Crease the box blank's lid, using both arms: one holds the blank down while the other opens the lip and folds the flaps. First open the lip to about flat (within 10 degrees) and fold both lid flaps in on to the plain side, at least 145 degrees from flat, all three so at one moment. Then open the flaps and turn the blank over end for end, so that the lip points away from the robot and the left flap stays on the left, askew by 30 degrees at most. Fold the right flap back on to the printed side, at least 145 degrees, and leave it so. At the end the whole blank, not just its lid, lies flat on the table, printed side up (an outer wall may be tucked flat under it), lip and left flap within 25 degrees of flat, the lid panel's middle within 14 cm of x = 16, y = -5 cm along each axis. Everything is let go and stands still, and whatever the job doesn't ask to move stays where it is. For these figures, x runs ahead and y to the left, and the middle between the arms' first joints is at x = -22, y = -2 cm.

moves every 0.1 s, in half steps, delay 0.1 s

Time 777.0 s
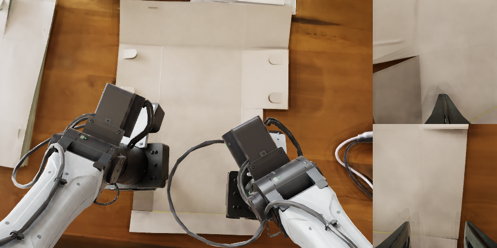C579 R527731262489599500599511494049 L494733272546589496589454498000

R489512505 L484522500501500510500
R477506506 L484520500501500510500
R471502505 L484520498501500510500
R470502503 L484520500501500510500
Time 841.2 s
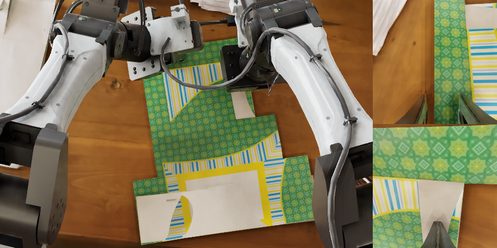C579 R524732310479598495597521514000 L501730324562577516515508402029

R502520498 L497510506
R502520496 L496510502
R502522496 L494508499
R500522496 L494506497
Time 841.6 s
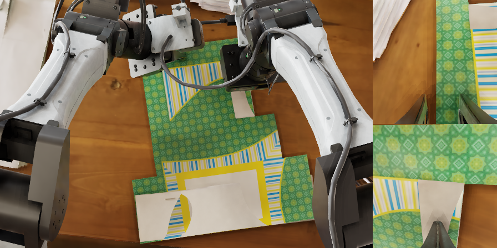C579 R524731310479598495597521514000 L502731325562577516515509402029

R500522496 L494506497
R500522496 L496506498
R502522496 L496506498
R502522496 L496506498
R502522496 L496506498
R500522496 L496506498
R500522496 L496506498
R502522496 L496504498
R502522496 L496504498
R502522496 L496504498
R500522496 L496504498
R500522496 L496504498
R502522496 L496504498
R502496496 L496458498498498502510
R502470496 L496410498498498502510
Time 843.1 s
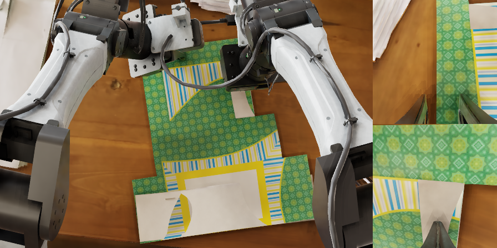C579 R524731310479598495597521514000 L501731326562577517515509402031

R500446496 L487394489498500500525
R500420500 L486380480502502496520
R513406491502500500539 L486380476509504493510
R527402477500500500539 L490384479511506491500
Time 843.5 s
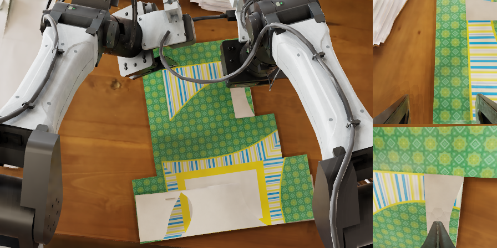C579 R524727311479598495597521514007 L496726324558580514517504402058

R536398466500500500525 L494396477511506491500
R531408477 L504418480509506491500
R533412475508500501540 L495420473507506491520
R535420470508498501540 L482416466507506491520
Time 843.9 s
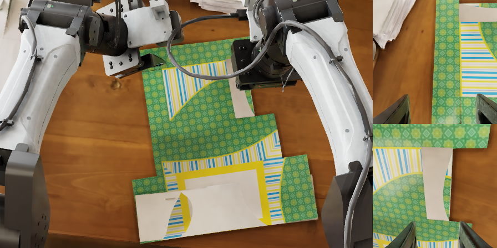C579 R528718307480598492597521513048 L492719322558580515518506402063

R543422458506498501521 L470408459509506491510
R549422453 L464400456509508489500
R536440466 L488412464509508487500
R520456478 L509430473509510487500
